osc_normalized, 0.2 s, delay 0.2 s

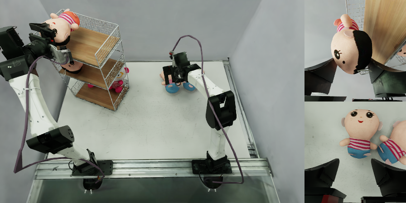R 476 -135 139, 58 20 -79, 25 -97 -5, 86. L 430 403 505, 90 -36 -24, -21 12 -97, 77. Camera -156 7 968, 51 -1 -86, -1 -100 0

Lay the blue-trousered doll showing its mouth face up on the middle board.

[0.000, -0.002, -0.005, 0.004, 0.003, 0.000, -1.00, 0.000, 0.000, 0.000, 0.000, 0.000, 0.000, 0.17]
